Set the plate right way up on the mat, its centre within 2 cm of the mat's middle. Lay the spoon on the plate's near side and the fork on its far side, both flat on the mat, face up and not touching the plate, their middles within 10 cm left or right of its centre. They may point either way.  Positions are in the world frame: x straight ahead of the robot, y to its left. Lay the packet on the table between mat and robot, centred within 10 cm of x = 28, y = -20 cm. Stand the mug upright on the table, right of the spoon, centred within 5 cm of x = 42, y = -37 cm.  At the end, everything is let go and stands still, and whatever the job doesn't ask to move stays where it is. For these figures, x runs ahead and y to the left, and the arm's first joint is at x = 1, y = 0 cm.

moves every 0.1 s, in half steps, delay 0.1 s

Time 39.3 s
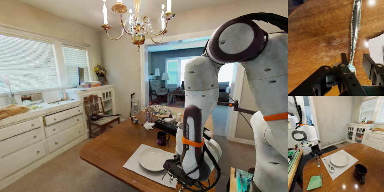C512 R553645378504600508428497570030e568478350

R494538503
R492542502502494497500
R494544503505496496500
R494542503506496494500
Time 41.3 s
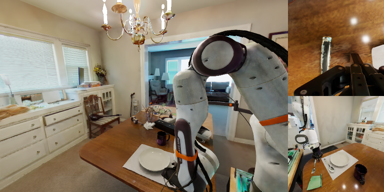C512 R552653379507599515426495567000e558486350

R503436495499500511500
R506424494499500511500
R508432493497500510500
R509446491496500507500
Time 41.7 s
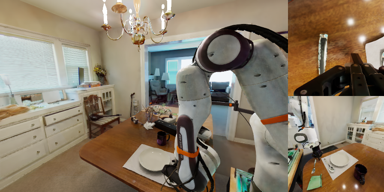C512 R551647380503599516426491567000e561483349

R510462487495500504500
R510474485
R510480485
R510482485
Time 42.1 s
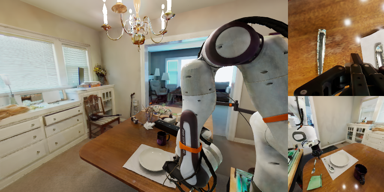C512 R551645380502599516426491567000e565480348

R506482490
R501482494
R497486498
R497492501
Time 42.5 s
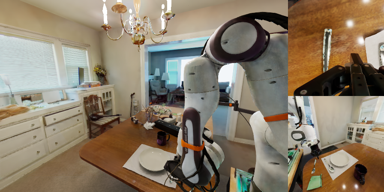C512 R552643378502599514426492567000e567478347

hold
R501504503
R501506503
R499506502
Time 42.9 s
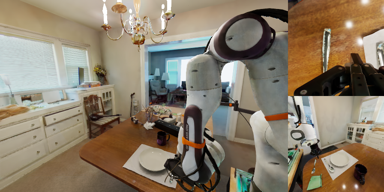C512 R552642378501599514427491567000e569477347

R499506502
R498506499
R498506499
R498506499
R498506499
R507508499495500502514
R516508500489502503505
R530508499485506503509
